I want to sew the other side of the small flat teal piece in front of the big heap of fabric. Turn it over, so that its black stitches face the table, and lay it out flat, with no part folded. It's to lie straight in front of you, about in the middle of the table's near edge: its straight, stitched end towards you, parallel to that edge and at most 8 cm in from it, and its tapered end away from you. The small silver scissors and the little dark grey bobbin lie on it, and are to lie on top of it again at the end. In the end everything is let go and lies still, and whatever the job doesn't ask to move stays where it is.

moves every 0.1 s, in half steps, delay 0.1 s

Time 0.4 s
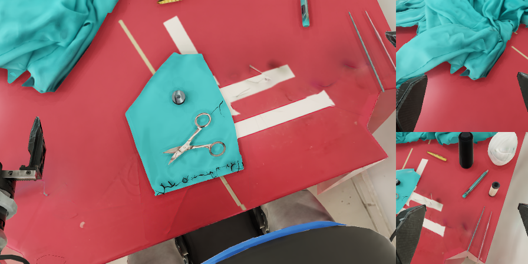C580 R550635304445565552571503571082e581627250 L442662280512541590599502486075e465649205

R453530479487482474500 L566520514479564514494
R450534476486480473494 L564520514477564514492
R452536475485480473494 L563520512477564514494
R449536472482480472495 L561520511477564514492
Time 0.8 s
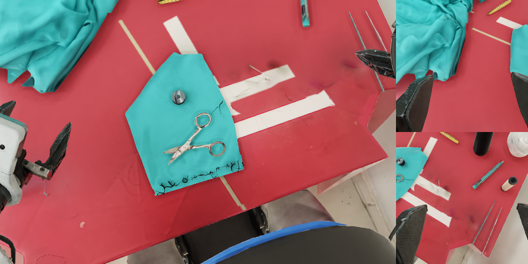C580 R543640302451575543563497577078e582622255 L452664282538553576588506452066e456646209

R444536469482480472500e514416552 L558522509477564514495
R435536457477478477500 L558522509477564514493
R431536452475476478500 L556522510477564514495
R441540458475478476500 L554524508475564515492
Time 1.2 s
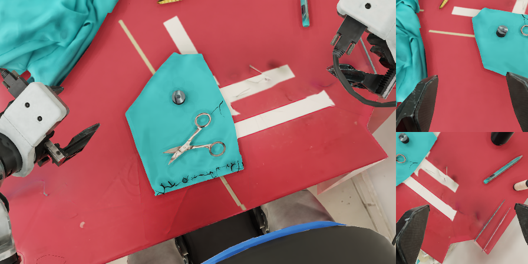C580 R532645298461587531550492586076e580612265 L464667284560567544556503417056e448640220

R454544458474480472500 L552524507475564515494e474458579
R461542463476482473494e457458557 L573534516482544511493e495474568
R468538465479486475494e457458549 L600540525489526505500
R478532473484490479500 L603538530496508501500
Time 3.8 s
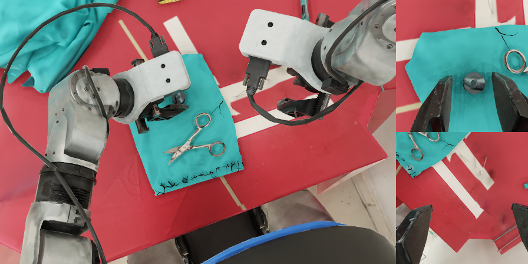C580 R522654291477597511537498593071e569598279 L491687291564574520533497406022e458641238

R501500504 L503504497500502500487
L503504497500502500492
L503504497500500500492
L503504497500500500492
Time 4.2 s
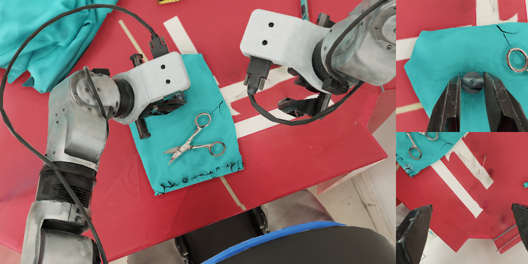C580 R522654291477597512537497593071e569598279 L491687292564574520533498406017e458641238

L495476491
L486448487
R483512492501488498500 L455438454
R467526484501476496500 L428446424499498496490
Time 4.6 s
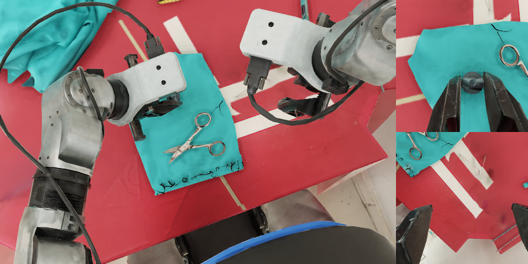C580 R521654291477597512535497594071e567599280 L487682288563575520533497406017e454640232

R439548473499458490494e429528537 L411460399501496496490
R425562466498448486494e403536540 L414462401505496495490
R417574462497442482493 L409466400507498496490
R422578463499442482495 L405468401508498498490e454446396
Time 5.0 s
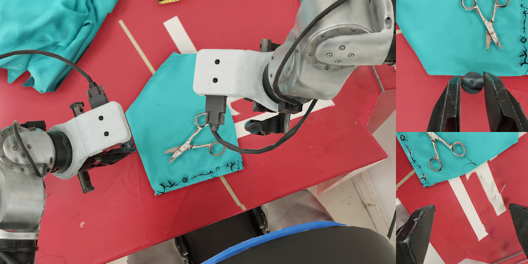C580 R506664283479598502504499600064e552604285 L469678268562576520536495407017e445637215

R422576471501440481494 L402468402508496498490e460436405
R421574474504440482500 L404468403507496496490
R434562484505452486500 L418474425509494494490
R450550491503462489500 L428478438508496498490
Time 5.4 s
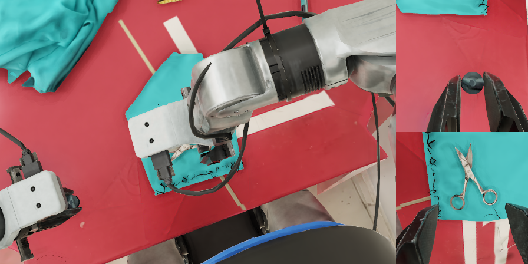C580 R491676275489599494467501594058e533610285 L453675250563575521538495408017e439628200

R475530500502480493500 L454484467506496500490e490470480
R490514503503492497500 L475490484e491476490
R501504504 L491494496
L495500495
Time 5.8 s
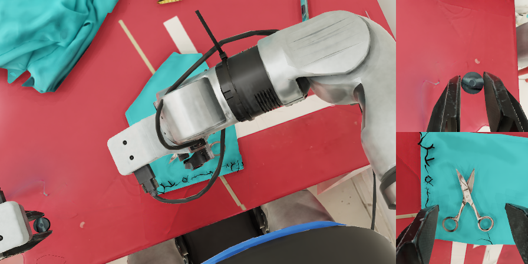C580 R488680275492600495460501592058e525611283 L448673246563574524538498407017e438625197

L492500494
L492500494
L495500495
L496498499
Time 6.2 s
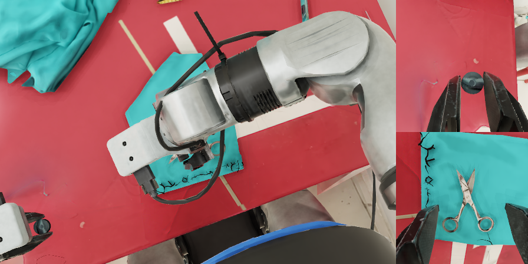C580 R488680275492600495460501591058e525611283 L448673246563574524539497408017e438624197

L496498499
hold
hold
hold
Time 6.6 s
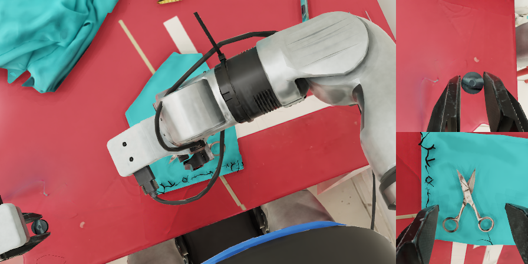C580 R488680275492600495460501591058e525611283 L447673246562574524539497408017e438624196

hold
R502526499500496500468
R506550498500494500468
R505554503500494500479
R504542507500496500494
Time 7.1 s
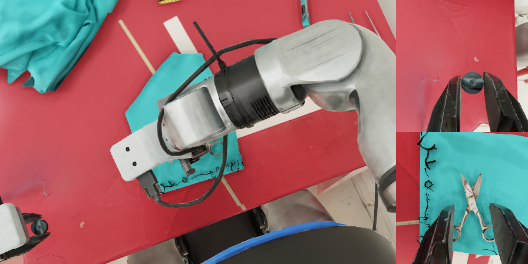C580 R489687274492600494457502590026e525613282 L447673246562574524539497408017e438624196

R502522506502498499474
R501516504502500501475
R504514501502500499487
R506514500502500499491
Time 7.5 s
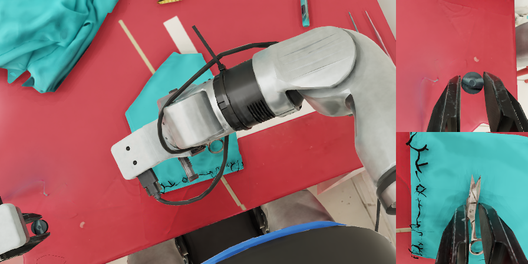C580 R488687274492599494457502590009e525615281 L447673246562574524539497408017e438624196

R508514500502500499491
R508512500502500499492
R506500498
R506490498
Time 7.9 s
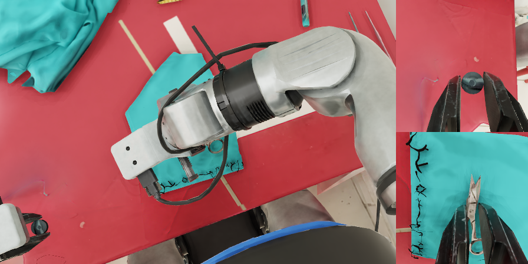C580 R488687274491599494456501590009e525614282 L447673246562574524539497408017e438624196

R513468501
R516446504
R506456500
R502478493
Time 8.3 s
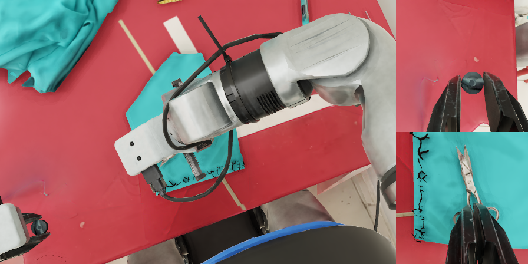C580 R490681276492600496457501590000e526611283 L447673246562574524539497408017e438624196

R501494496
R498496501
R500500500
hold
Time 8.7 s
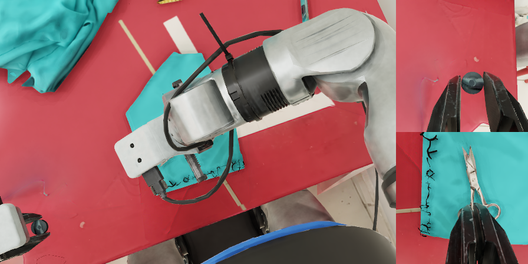C580 R490681275492600495456501590000e527610284 L447673246562574524539497408017e438624196

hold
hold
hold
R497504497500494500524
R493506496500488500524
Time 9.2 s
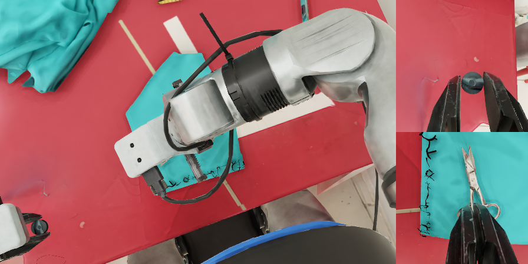C580 R490681275492600495456501590007e526610283 L447673246562574524539497408017e438624196

R491510498500484500516
R488510503502484499500
R488510503502484499500
R488510503502484499500
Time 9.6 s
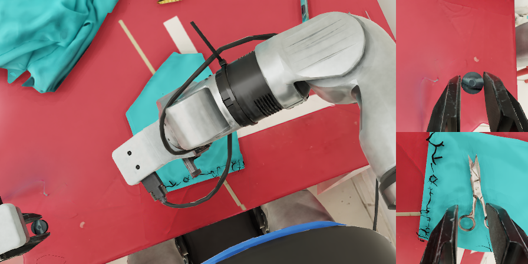C580 R488683273493600493447503585023e524611283 L447673246562574524539497408017e438624196

R491510505502484501500
R490510503502484501500
R490508501502484499500
R492510502502488499500
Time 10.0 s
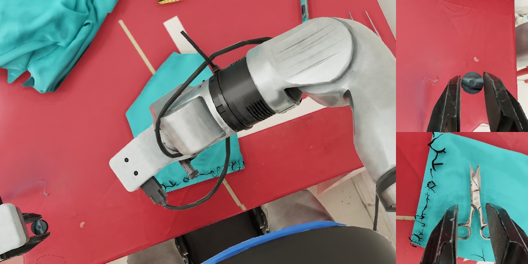C580 R487684272493599492441503581023e523611282 L447673246562574524539497408017e438624196

R496512507502494499500
R500514506
R501516504
R503516503
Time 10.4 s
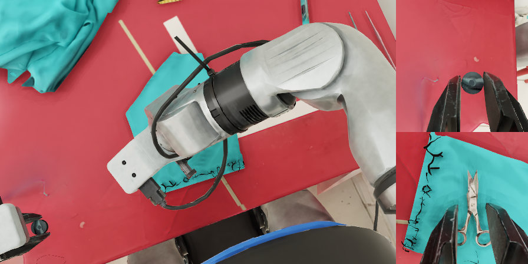C580 R486686273494599492439502579023e522612281 L447673246562574524539497408017e438624196

R501514504
R501516504
R502518501
R500500500500500500500
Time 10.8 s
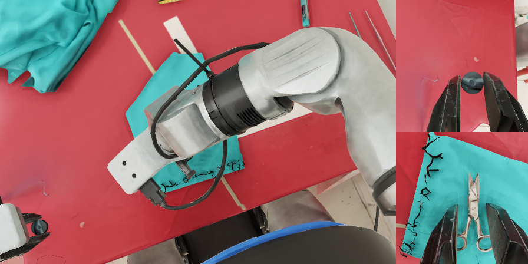C580 R486687273494599491439504579023e521612281 L447673246562574524539497408017e438624196

R500500500
R501500498
hold
R500502500
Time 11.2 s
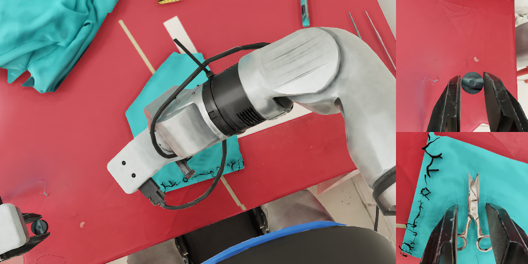C580 R486687273494599492439503579023e521612281 L447673246562574524539497408017e438624196

R500504500
R500504500500500500495
R500504500500500500495
R501504498498500499490
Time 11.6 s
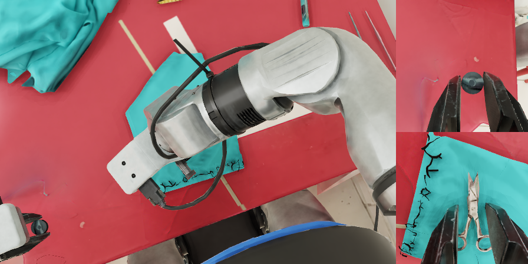C580 R486687273493599492439503579018e521612281 L447673246562574524539497408017e438624196

R501504498498500499490
R503504497499498498492
R503502497499498498494
R503502497499498498495
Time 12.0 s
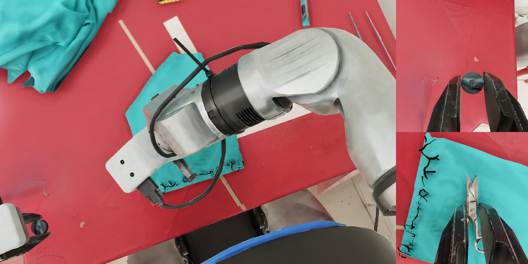C580 R485687273493599491439503579009e521612281 L447673246562574524539497408017e438624196

R504504499499500498495
R504502499499500498495
R504502499499500498495
R504502499499498498505
R504502499
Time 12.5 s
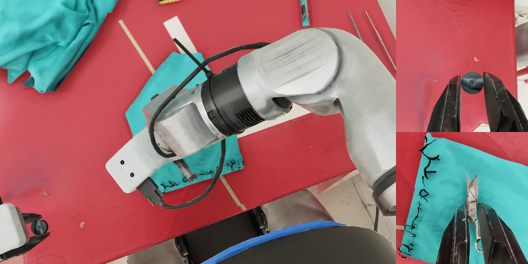C580 R485687273493599491439503579008e521612280 L447673246562574524539497408017e438624196

R504502499
R504502499
R504502499
R504502499
R504502499
R504502499
R504492499
R504482499
R507462502
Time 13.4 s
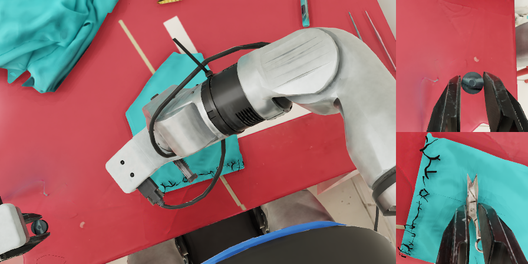C580 R486687272494599491439504579008e521611281 L447673246562574524539497408017e438624196

R508446506
R507458502
R501480496
R498494499
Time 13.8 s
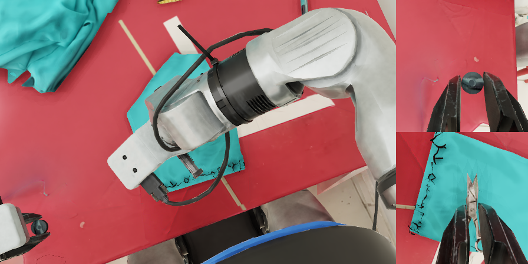C580 R487680273495599491439504579008e523607283 L447673246562574524539497408017e438624196

R497494503
R497494503
R497494503
R497496503
hold
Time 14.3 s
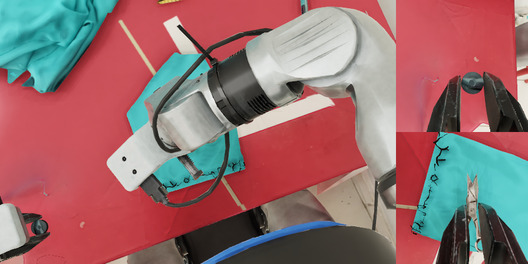C580 R487680273495599491439504579008e524607283 L447673246562574524539497408017e438624196

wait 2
R527500516501506502500
R556500531502512501500
R599502544501520502500
R622504546498522501500
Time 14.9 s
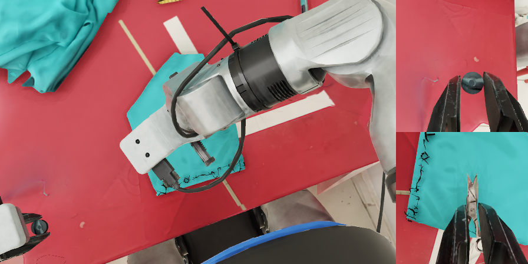C580 R496679280493600494446501584008e533605286 L447673246562574524539497408017e438624196

R637506555498524501500
R634506551498520501500
R613526542498516501500e597506483
R591544532498512501500e569526480
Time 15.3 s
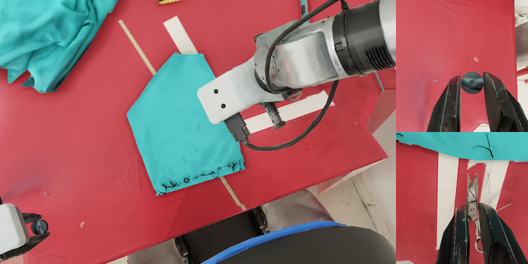C580 R522682292492600495463502593008e552603286 L447673246562574524539497408017e438624196

R546550519
R515540519
R503528503502498499514
R504514501500500500512
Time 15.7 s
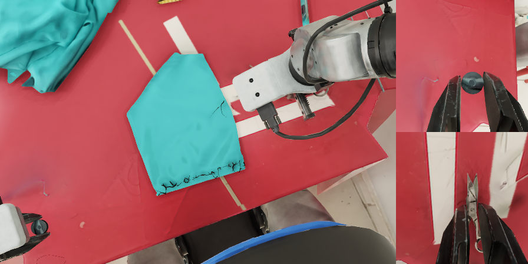C580 R526687294491599496464501593016e557606285 L447673246562574524539497408017e438624196

R506506498500500500507
R505506497
R507506496
R507504496
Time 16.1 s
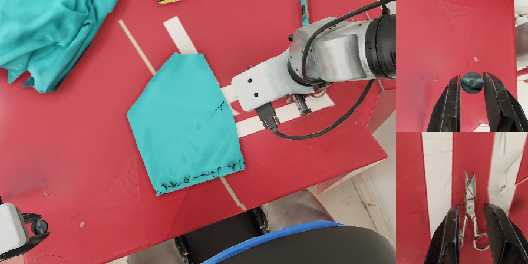C580 R526688294491599496464500593019e557606285 L447673246562574524539497408017e438624196

R505490497
R504474499
R490454492
R476442486
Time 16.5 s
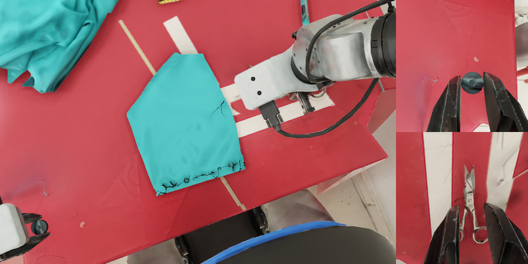C580 R526684295491600498464499593019e557605285 L447673246562574524539497408017e438624196

R455454477495522505505
R443472474494544510505
R433488472493560514500
R430494471492564517500e484552496
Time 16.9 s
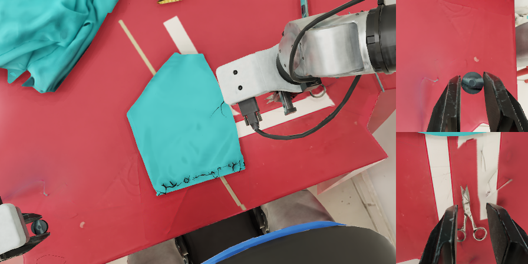C580 R516678291484599498488500599024e555606285 L447673246562574524539497408017e438624196

R427494474492568517500e483562492
R426490480494568518500
R423486483496566518500
R426488480494566518500
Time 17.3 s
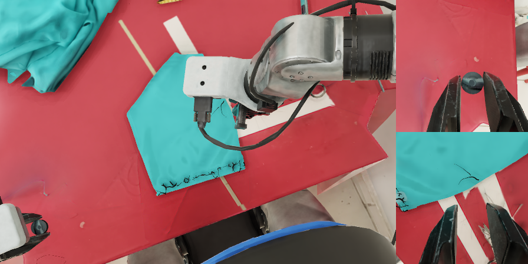C580 R505679288476597504524502597024e552615283 L447673246562574524539497408017e438624196

R423488477493566519500
R424488479493568520500
R422488477493568520500e471570460
R424490479493568520500e466576449
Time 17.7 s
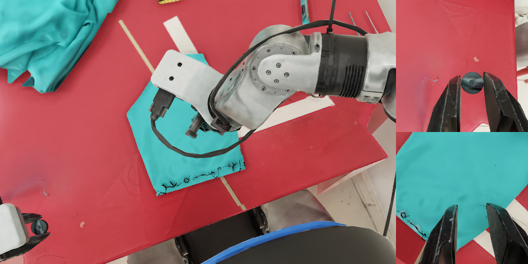C580 R491678284469594513563510577024e546627277 L447673246562574524539497408017e438624196

R425488481495568520500
R428486492499568519500
R429488488499566519500
R428490486499566519500e441546427
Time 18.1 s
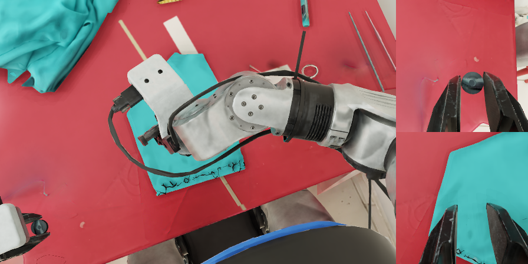C580 R480678281467592523585518550024e540636269 L447673246562574524539497408017e438624196

R448508491500550515500e454534436
R469522500500534508500
R487516506503516503500
R486504493502504506500
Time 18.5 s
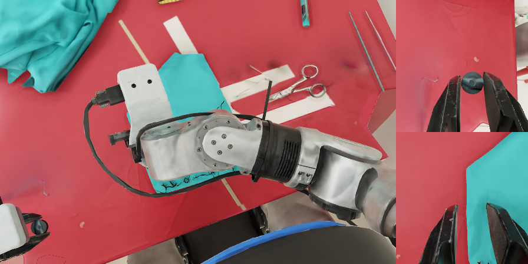C580 R474681281470590531594523527024e534641261 L447673246562574524539497408017e438624196

R489496489
R488494487499496504500
R488494487499496504500
R488494487499496504500
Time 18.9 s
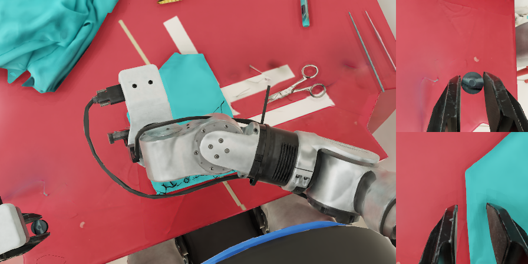C580 R474681280469590531594523526024e534641260 L447673246562574524539497408017e438624196

R489494489
R494496493
R497498497
hold
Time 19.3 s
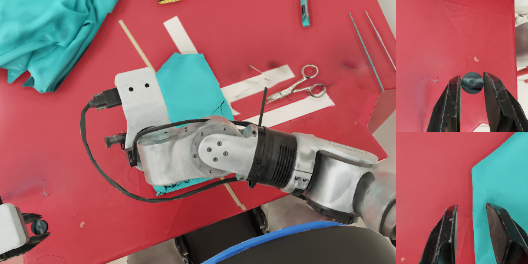C580 R473680280467589531593525528024e533641260 L447673246562574524539497408017e438624196

hold
hold
R498520499500498500500
R498538499500496500500
R500544500
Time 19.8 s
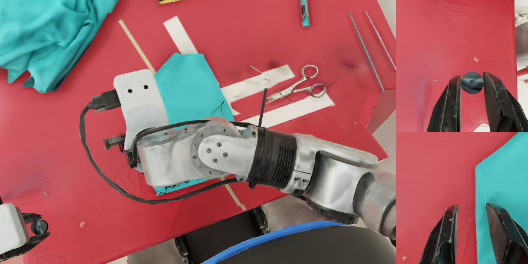C580 R472684279466589530592525529024e533641260 L447673246562574524539497408017e438624196

R502536501
R501520502499500498476
R502512501499500498476
R501508498499500498489
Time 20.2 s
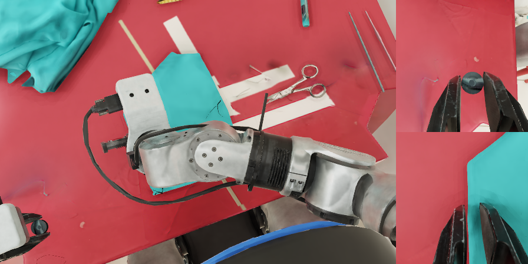C580 R472687279466589530592525529008e533641259 L447673246562574524539497408017e438624196

R504506499499500498492
R504506499499500498492
R504506499499500498492
R504506499
R504506499
R504506499
R504506499
R504506499
R504506499
R504506499
R506506498
R504484499
R501462498
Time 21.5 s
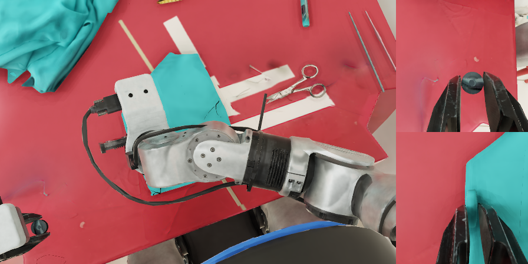C580 R472686279467589531593524529008e533641260 L447673246562574524539497408017e438624196

R500444500
R495436503
R493454506
R495476505
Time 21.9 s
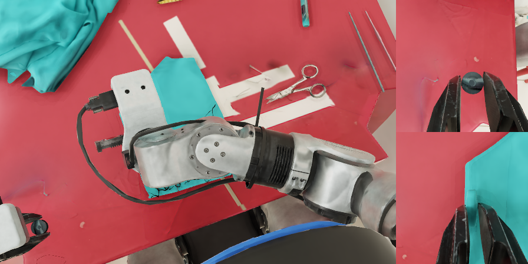C580 R472678279468590530593524529008e532641260 L447673246562574524539497408017e438624196

R497490503
R497490503
R497490503
R497492503
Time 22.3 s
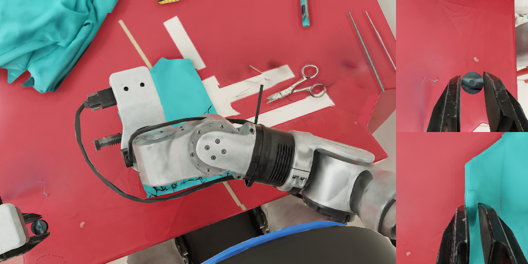C580 R472678279467590530593524529008e532640261 L447673246562574524539497408017e438624196

R497494503
R497496503
hold
hold
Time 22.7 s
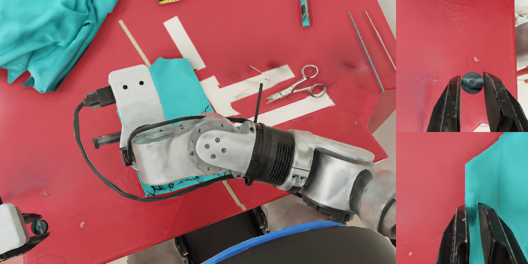C580 R472677279467589531593524529008e532640261 L447673246562574524539497408017e438624196

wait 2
R495482497495500512492
R492464492490500525492
R487438489488500534492
R486422487489500536492
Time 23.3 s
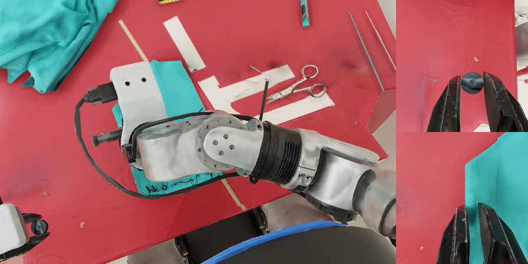C580 R470670278455585526588539527008e534641261 L447673246562574524539497408017e438624196

R491404490489500536492
R500398492487502537492e505508486
R500402492489502530492e491504488
R496412493492502523492
